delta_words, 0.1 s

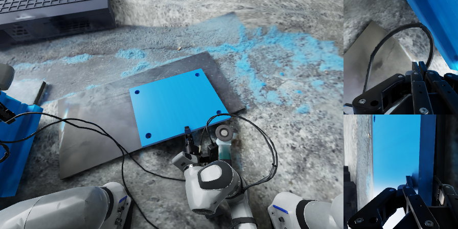R 58 663 208, -6 45 89, 15 89 -44, 33. L -517 386 164, -34 93 -16, -83 -22 51, 5. Camera 728, -3 91 41, 100 3 0

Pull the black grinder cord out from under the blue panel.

R right 2 down 12 tipnear 1 close 32 L left 2 down 29 away 12 tipaway 1 ccw 2 close 5
